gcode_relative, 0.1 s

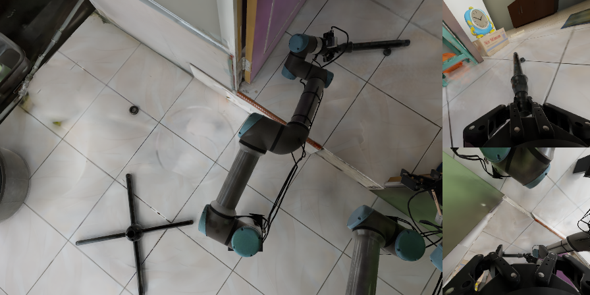R 262 -229 590, 48 0 -88, 1 100 1, 87. L 894 -141 222, 24 -75 -62, -95 -4 -31, 27. Camera 196 344 1480, 16 6 -99, 1 -100 -6

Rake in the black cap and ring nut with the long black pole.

T2 G91 G1 X-9.9 Y-0.4 Z0.8 A-0.2 B1.5 C-2.0 S0.3
